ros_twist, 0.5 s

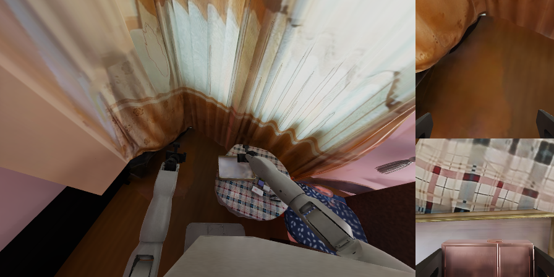R 621 -228 79, 40 0 -92, -3 -100 -1, 75. L 588 289 218, 76 7 -65, -5 -99 -17, 89. Base. Camera 162 60 966, 60 1 -80, 1 -100 0

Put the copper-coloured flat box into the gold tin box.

right_twist: {linear: {x: -0.005, y: 0.009, z: -0.064}, angular: {x: 0.00, y: 0.01, z: 0.02}}
right_gripper: {position: 0.034}
left_twist: {linear: {x: 0.000, y: 0.000, z: 0.000}, angular: {x: 0.00, y: 0.00, z: 0.00}}
left_gripper: {position: 0.090}
cmd_vel: {linear: {x: 0.000, y: 0.000}, angular: {z: 0.000}}
